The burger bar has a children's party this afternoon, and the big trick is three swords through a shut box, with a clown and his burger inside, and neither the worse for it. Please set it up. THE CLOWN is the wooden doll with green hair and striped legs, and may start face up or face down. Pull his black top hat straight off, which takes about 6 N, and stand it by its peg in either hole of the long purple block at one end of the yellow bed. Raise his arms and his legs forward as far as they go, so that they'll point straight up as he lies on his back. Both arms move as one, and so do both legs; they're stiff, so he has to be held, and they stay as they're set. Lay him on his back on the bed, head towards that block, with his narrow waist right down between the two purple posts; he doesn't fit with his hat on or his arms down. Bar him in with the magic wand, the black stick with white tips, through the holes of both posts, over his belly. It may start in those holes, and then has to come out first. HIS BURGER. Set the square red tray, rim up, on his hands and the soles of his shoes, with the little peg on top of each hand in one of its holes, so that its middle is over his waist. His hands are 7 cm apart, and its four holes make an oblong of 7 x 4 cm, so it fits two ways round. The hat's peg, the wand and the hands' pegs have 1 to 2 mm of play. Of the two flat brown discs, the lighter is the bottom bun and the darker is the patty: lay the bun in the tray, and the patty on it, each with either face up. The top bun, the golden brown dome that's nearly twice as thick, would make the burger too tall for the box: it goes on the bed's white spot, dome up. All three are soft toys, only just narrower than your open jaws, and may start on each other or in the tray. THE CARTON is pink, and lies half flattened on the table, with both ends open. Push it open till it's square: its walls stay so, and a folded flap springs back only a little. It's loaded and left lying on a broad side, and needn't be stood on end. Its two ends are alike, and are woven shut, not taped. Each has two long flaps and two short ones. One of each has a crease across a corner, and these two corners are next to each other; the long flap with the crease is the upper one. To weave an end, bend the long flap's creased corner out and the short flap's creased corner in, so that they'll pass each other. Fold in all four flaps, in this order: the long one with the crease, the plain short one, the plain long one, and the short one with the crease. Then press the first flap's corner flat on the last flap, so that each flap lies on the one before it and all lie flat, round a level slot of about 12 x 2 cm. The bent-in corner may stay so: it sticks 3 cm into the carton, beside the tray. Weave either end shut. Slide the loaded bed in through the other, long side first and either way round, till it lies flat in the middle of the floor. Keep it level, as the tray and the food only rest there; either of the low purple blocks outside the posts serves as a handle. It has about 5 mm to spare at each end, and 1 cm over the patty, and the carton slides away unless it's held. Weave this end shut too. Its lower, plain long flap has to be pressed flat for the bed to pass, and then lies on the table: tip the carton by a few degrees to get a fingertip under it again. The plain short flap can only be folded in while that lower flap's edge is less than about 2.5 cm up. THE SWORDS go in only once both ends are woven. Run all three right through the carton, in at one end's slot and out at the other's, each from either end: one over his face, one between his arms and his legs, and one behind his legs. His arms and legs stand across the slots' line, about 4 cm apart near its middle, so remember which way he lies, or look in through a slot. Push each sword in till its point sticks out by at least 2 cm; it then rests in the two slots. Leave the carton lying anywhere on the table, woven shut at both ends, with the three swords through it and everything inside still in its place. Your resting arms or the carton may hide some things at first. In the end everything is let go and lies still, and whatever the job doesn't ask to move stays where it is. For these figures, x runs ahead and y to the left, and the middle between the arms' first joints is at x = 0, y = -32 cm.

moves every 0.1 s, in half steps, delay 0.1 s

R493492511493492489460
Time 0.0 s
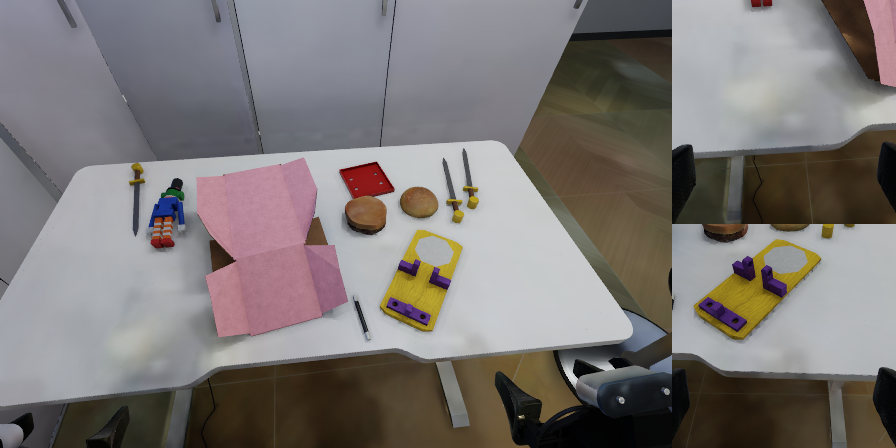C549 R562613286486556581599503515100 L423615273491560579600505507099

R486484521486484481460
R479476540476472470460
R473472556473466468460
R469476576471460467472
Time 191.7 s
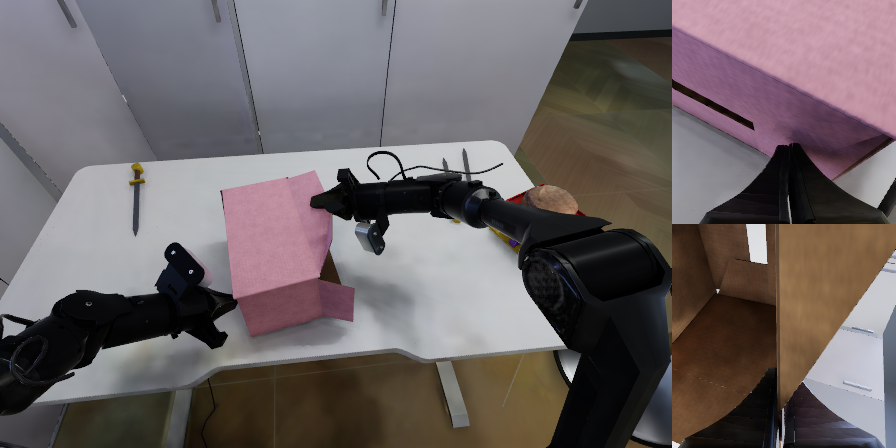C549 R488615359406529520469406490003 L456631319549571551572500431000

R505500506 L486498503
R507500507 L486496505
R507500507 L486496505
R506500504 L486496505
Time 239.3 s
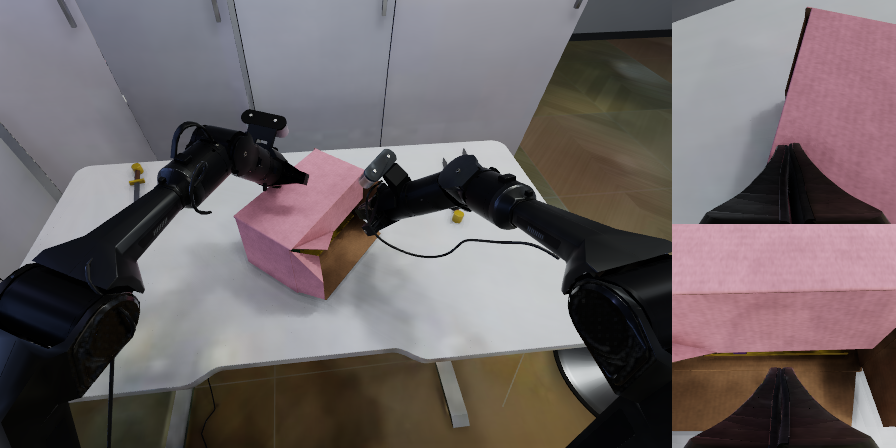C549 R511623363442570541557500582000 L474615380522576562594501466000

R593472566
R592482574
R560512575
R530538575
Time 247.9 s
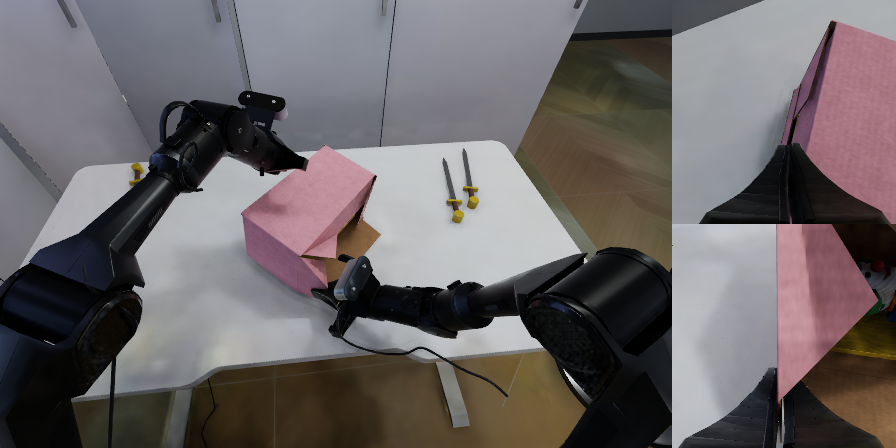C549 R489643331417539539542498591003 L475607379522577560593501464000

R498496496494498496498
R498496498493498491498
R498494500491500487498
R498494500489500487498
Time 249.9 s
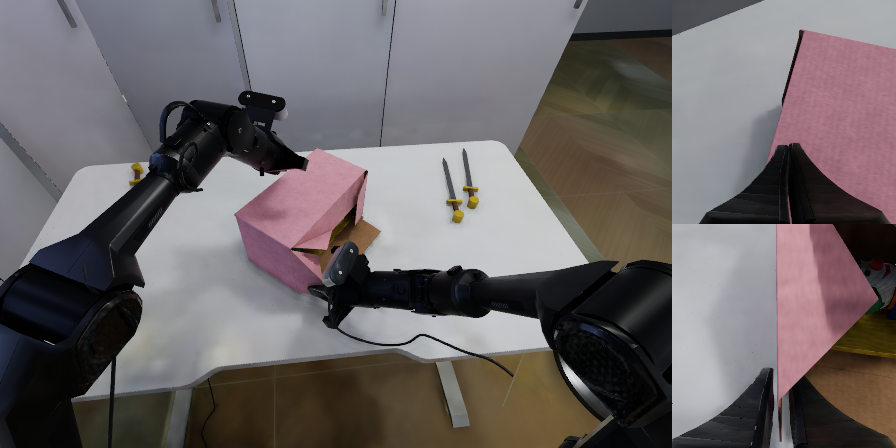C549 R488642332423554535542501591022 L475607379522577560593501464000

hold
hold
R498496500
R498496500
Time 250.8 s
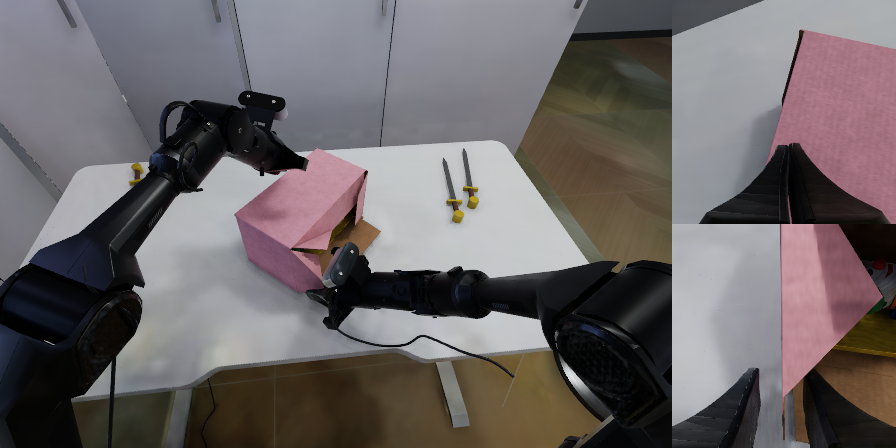C549 R487642332423553534542502591023 L475607379522577560593501464000

R519488492 L500516500
R535478485 L500530500
R552478480494506499500 L502540502
R562484481486514501500 L504542502
R568494502476530504500 L504532502
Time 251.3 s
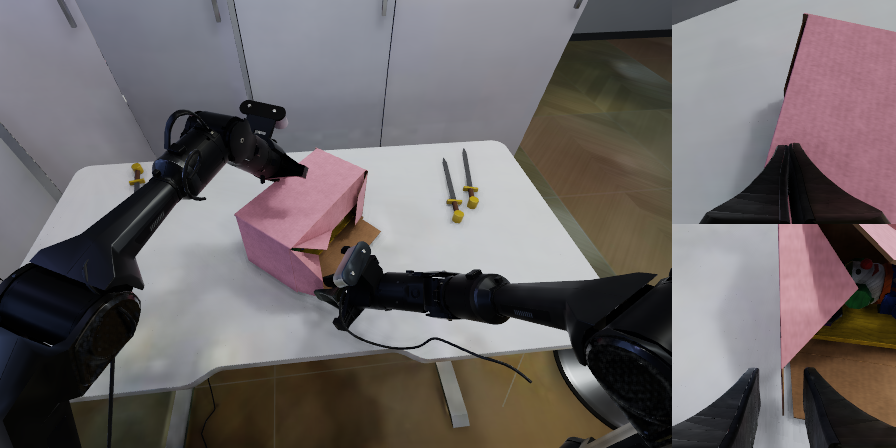C549 R493638329423553535543503590023 L474612379521577560594501465000

R572502522469544505500 L504524502
R567500560480554504500 L502516502
R563498588490560503500 L502512502
R563496606496564500500 L502512500
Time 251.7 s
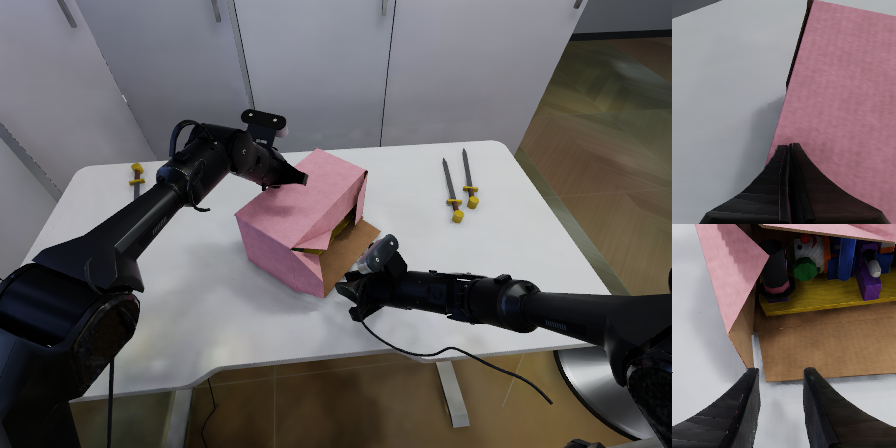C549 R502637333429554545561516577023 L474615379522576561594501465000

R566492616496566500500 L502512500
R573502609490566499500 L502512498
R578514599484566499500 L502512498
R572526576474564502500 L502512498
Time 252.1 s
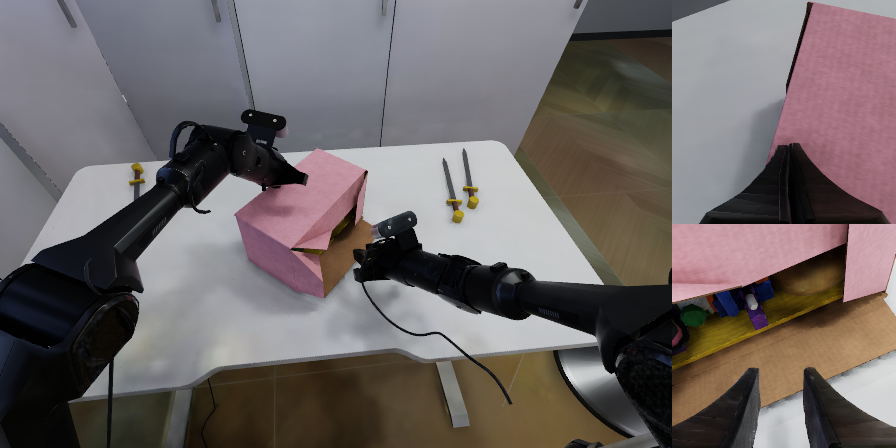C549 R512636350448555566584519551023 L474615380522576561594501465000

R565536560465560505500 L500512498
R553542541457556508500 L500512498
R546544528455552512500 L500512498
R537546515453550514500 L500510498
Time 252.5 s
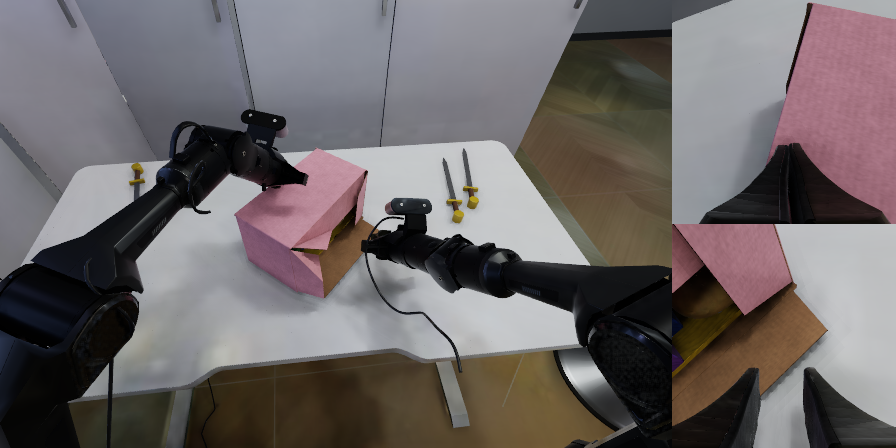C549 R522641360470567568595529513023 L474615380522576561594501465000

R531546509452550518500 L500510498
R514538497450548522500 L500510498
R501530490450544526500 L500510498
R474520480449536534500 L500510498
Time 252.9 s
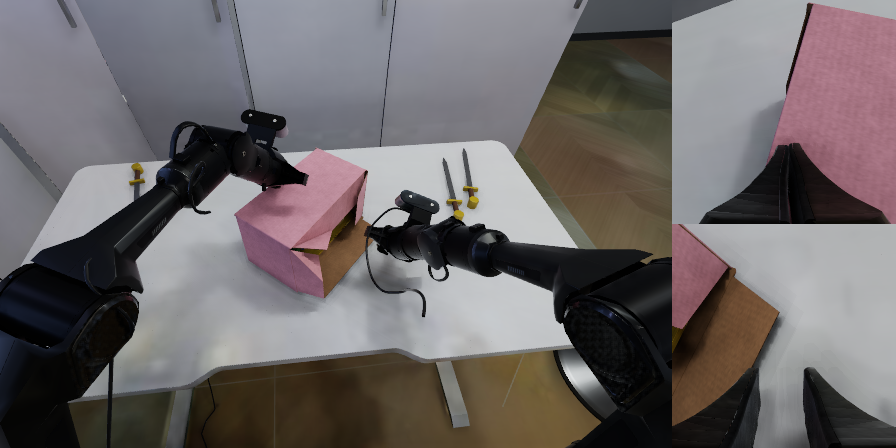C549 R525645361478578558591538484023 L474615380522576562594501465000

R452514472448526540500 L500508498
R436512471452516542500 L500508498
R428512472454508542500 L500508498
R444514479467504531500 L500508498
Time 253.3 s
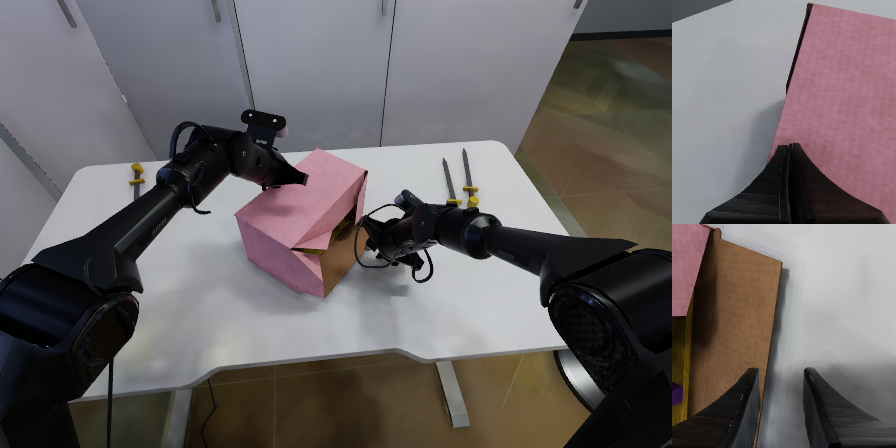C549 R515647356465585539575551457023 L474615380522576562594501465000

R459516484476500522500 L500508498
R479520490487498513500 L500508498
R490524495492498505500 L500506498
R496518498494498501500 L500506498
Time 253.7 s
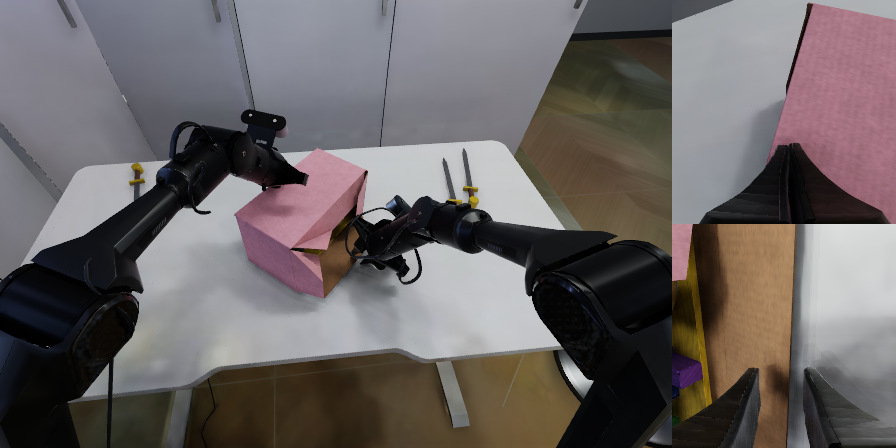C549 R510649355456584532569554452023 L474615380522576562594501465000

R500514498 L500506498
R498510502 L500506498
R494508505 L500506498
R489506507 L500506498
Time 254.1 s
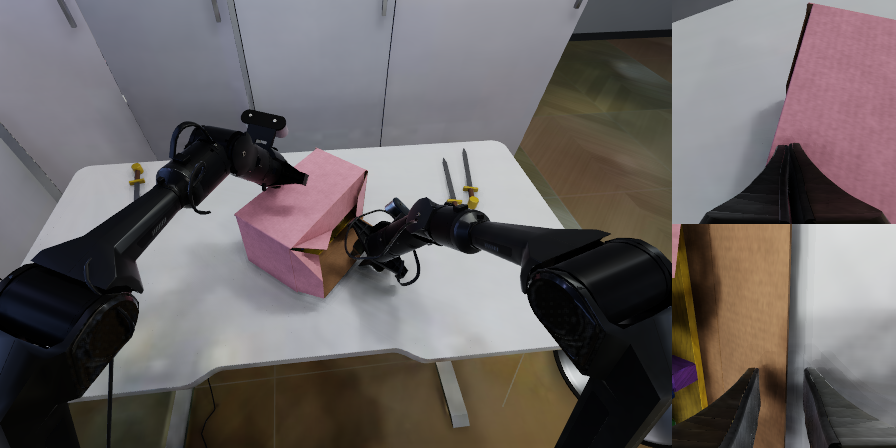C549 R510650355456584531569554452023 L474615380522576562594501465000

R485504509 L500506500
R485504507 L500506500
R483506507 L500504498
R488506501 L500504498
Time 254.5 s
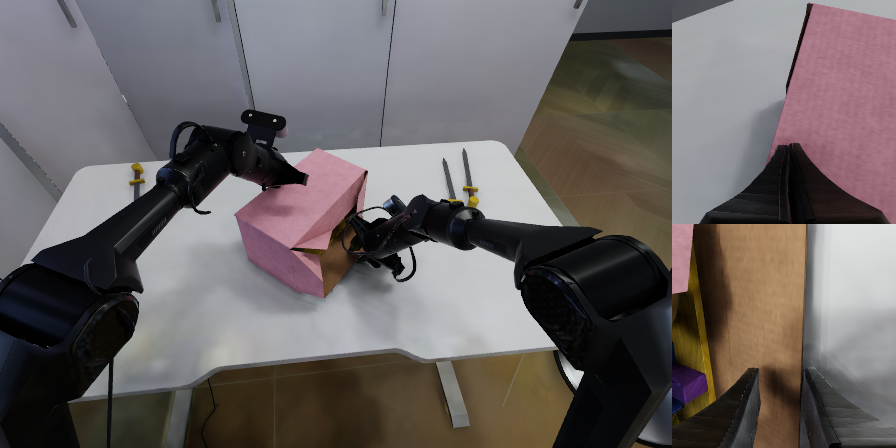C549 R509650357457584532568554450023 L474615380522576562594501465000

R490504499 L500504500
R490502499 L500504498
R492502499 L500504498
R492494497503496506500 L500504498
R492486497509496515500 L500504498
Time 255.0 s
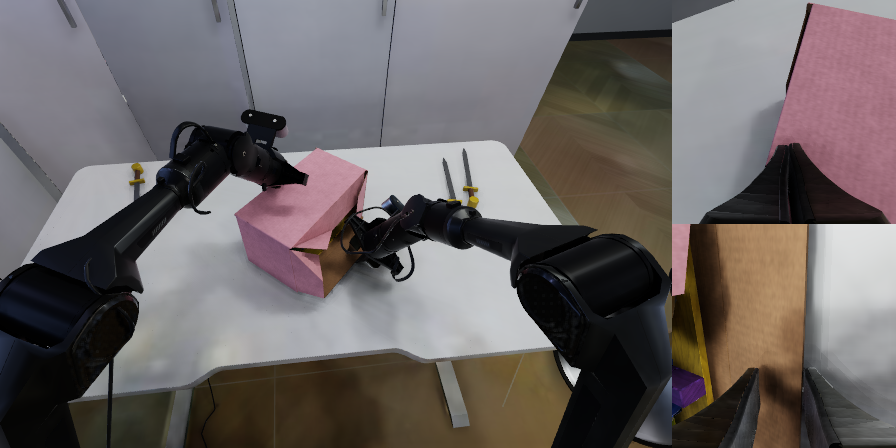C549 R508651357457584532569554451024 L474615380522576562594501465000

R492480499512496519500
R490472501514498523500
R488468503516500523500
R486464505518500524500
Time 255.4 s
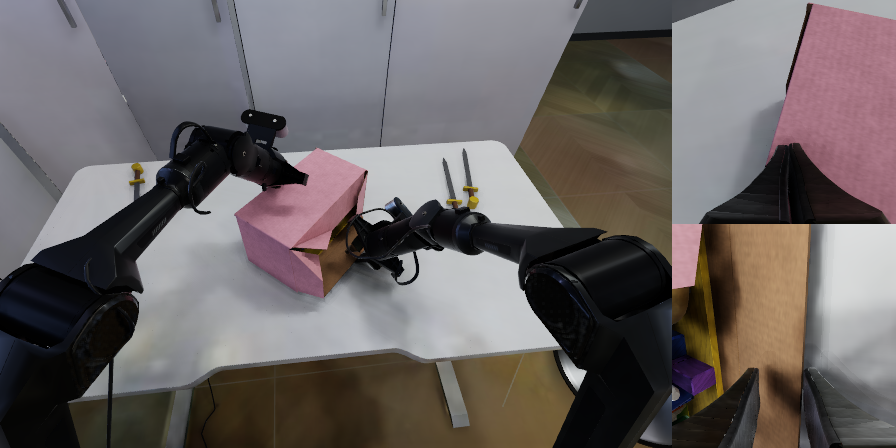C549 R508649357447577536563564455024 L474615380522576562594501465000

R488470505513500517500
R492478503509498511500
R506476495504498504500
R517474485
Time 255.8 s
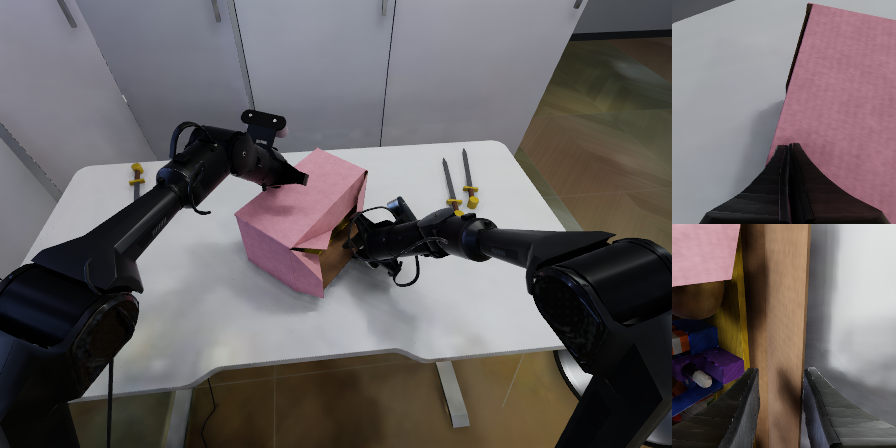C549 R506646358443571540558570459024 L474615380522576562594501465000

R517478487
R511488489
R505496490
R503498490
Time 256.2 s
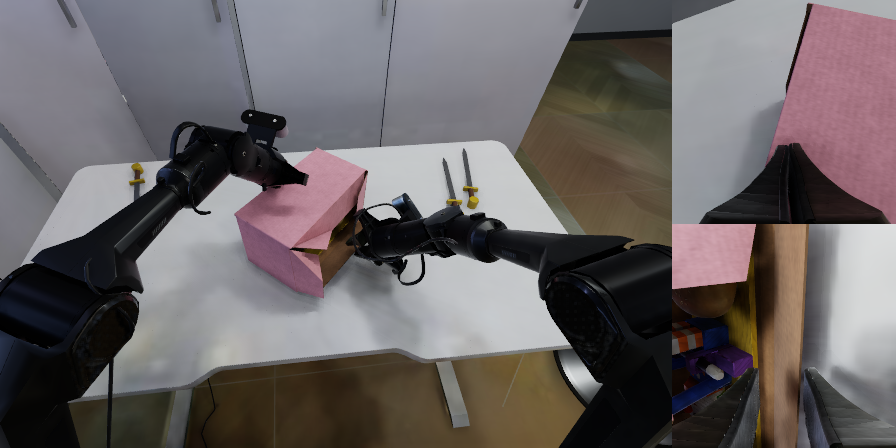C549 R508643357443571542558571460024 L474615380522576562594501465000

R503498490
R503498490
R503498492
R500500496
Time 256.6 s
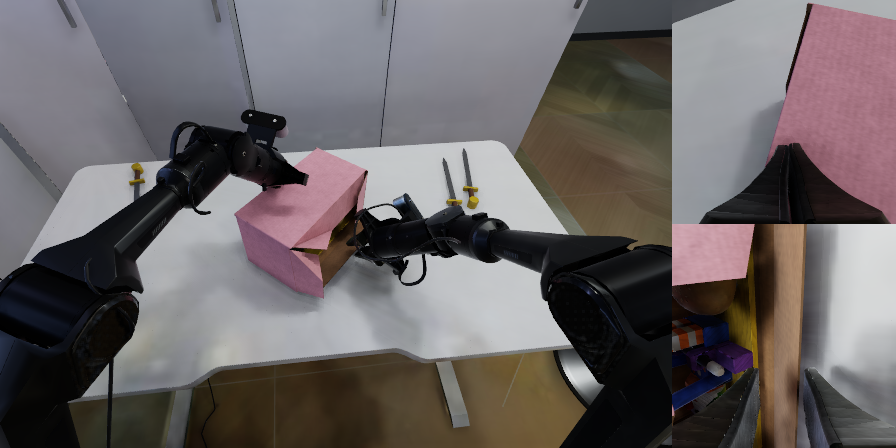C549 R508643357442571541558571459024 L474615380522576562594501465000

hold
hold
hold
hold
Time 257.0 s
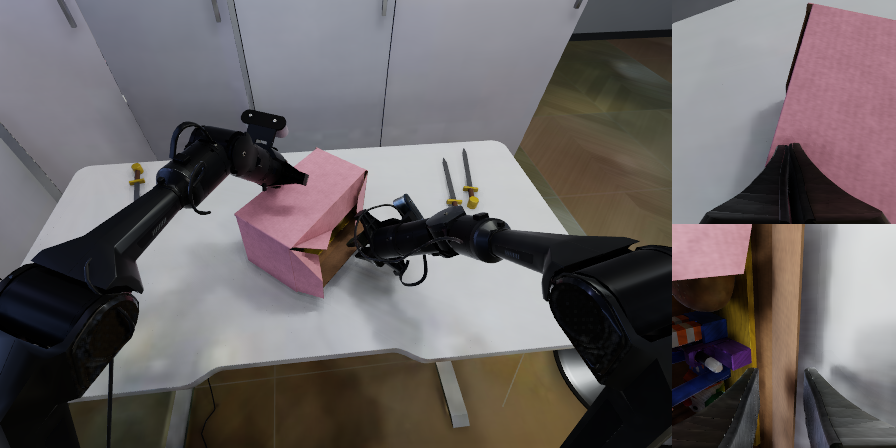C549 R508643356442571540558571460024 L474615380522576562594501465000

R514504495500502500476
R529506490500502500476
R538518499502502500490
R537528509
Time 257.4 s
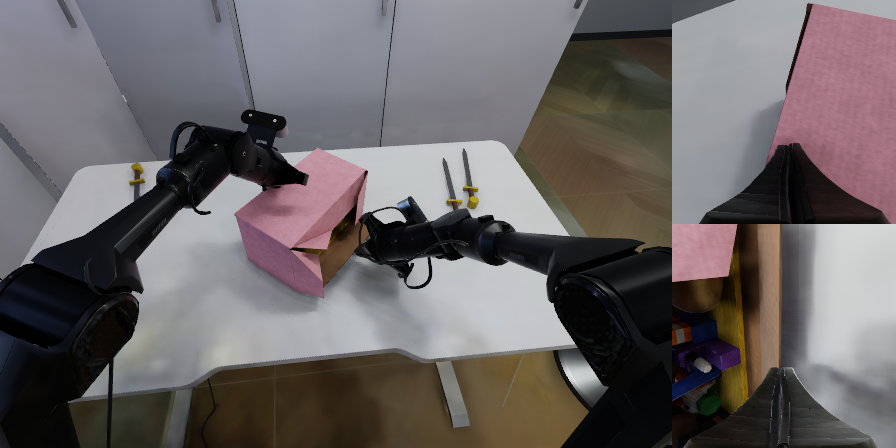C549 R512645355443572540559570459000 L474615380522576562594501465000

R525534512
R515542509
R504532504
R500520502
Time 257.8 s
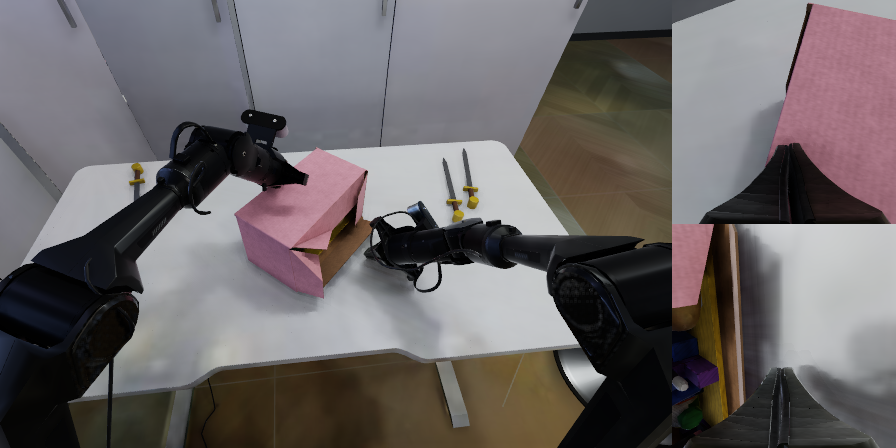C549 R516649357443571542558571460000 L474615380522576562594501465000

R487510509
R477508516
R468498523
R466488527
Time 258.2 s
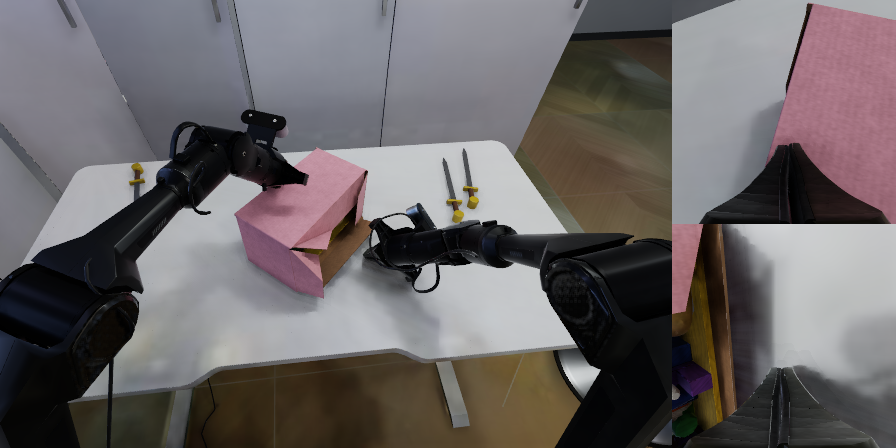C549 R514649358442570541557571459000 L474615380522576562594501465000

R466476527
R467468529
R465466533
R459466537
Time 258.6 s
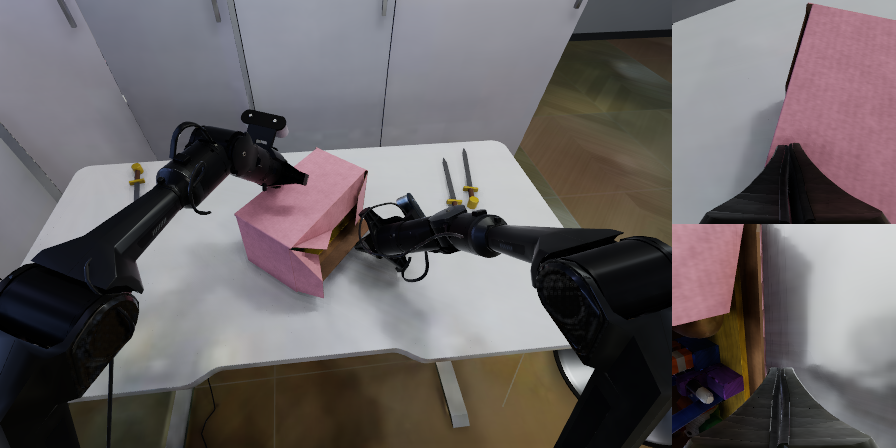C549 R510645361442571541557571459000 L474615380522575562594501465000

R461476533
R468486527
R474492524
R478494518
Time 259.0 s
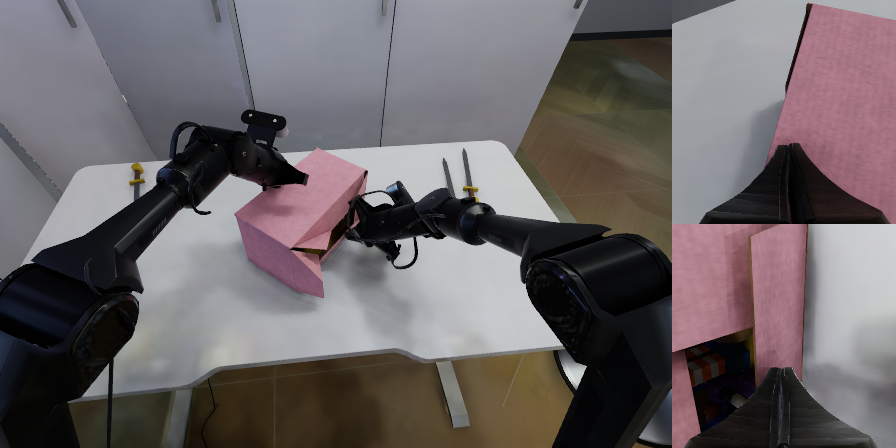C549 R505642365443571540558570458000 L474615380522575562594501465000

R483494515
R485494511
R491494507
R496496504
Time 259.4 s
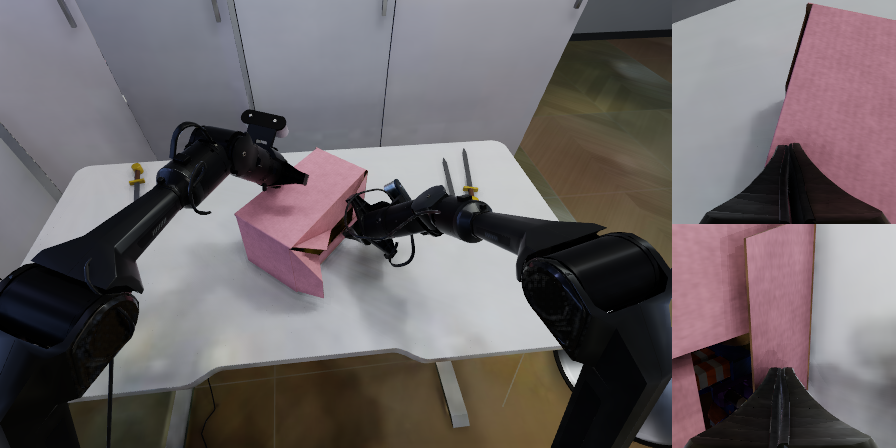C549 R505642365443572540558570458000 L474615380522575562594501465000

R500496500
R504496498
R500496498
R500496500
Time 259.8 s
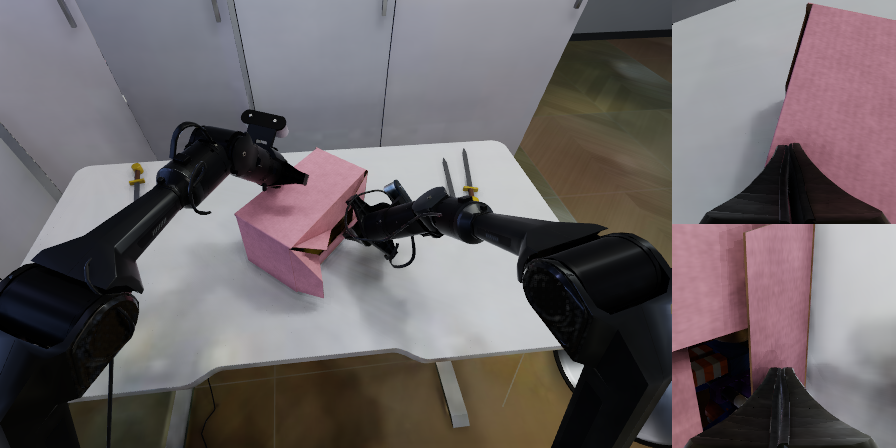C549 R505642364443572540559570459000 L474615380522575562594501465000

R500494504
R500494504
R500494504
R500496504
R500496504
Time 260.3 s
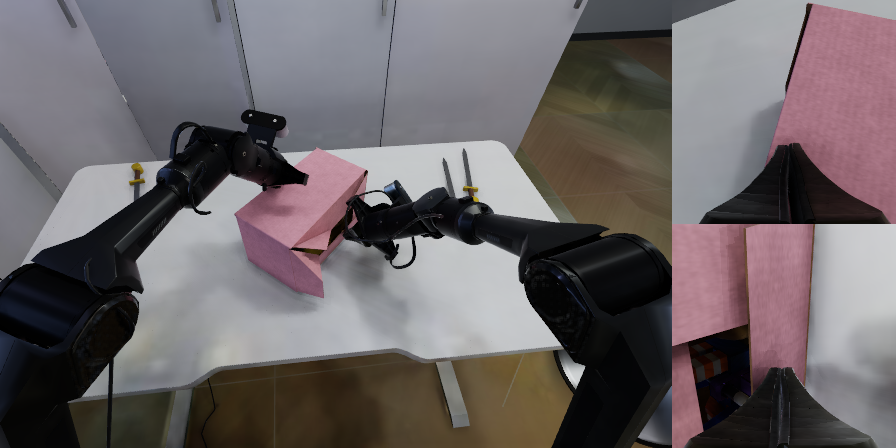C549 R505642364442571540558570459000 L474615380522575562594501465000

R500498504
hold
hold
R523500484498502498500
R545502466496502496500
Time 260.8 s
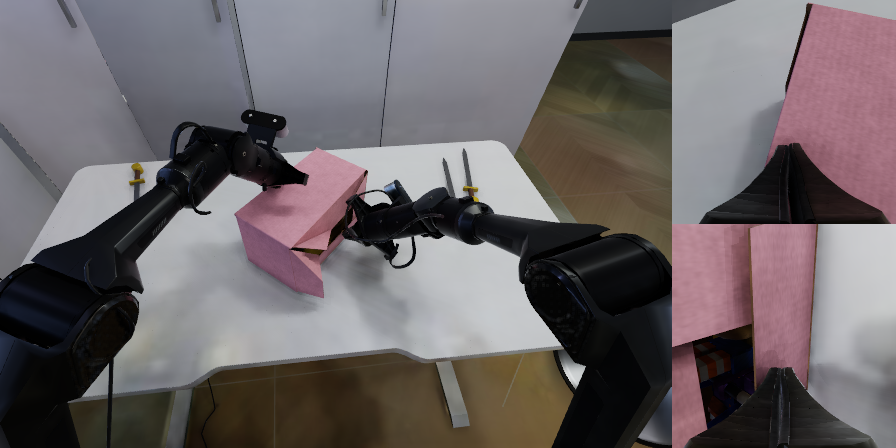C549 R505642364442571540558570459000 L474615380522575562594501465000

R549502438505502484500
R539500419514500471500
R506498410535496463500
R476498408554492460500
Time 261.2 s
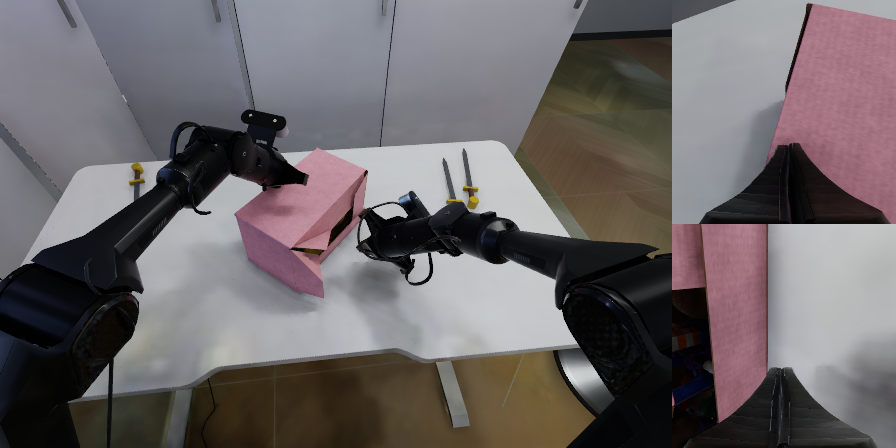C549 R512641351451575545566566463000 L474615380522575562594501465000

R475502422547492462500
R494502455536498475500
R500496482527500490500
R489490491524494504500
